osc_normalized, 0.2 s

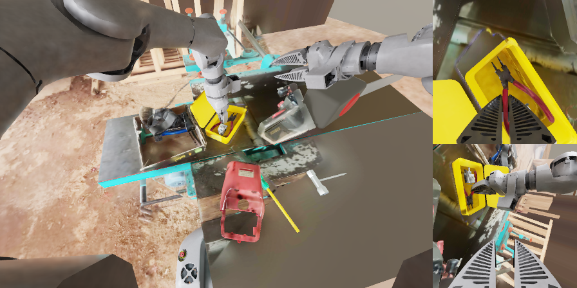R 606 -184 276, 68 56 -48, 23 45 86, 37. L 619 -6 19, 11 -14 -98, -88 -48 -4, 11. Base. Head 0 54. Camera 58 26 599, 59 0 -80, -2 -100 -2

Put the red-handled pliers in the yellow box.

[0.000, 0.000, 0.000, 0.000, 0.000, 0.000, 0.38, -0.001, -0.002, 0.000, 0.002, -0.004, -0.004, 0.56, 0.000, 0.000, 0.000, 0.000, 0.000]
